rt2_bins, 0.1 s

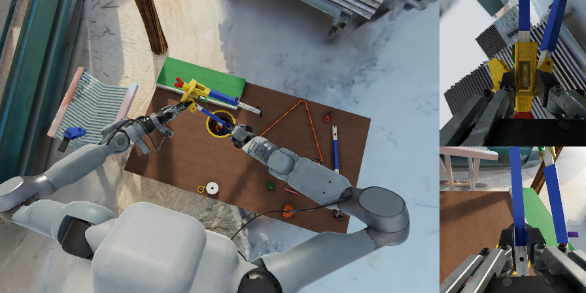R 474 8 384, 40 78 -49, 91 -28 30, 14. L 490 151 462, 73 -69 3, 42 40 -82, 22. Camera 115 -83 1541, 23 7 -97, 30 -95 0

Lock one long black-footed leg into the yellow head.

0 128 127 128 128 128 128 255 129 129 128 128 128 129 255
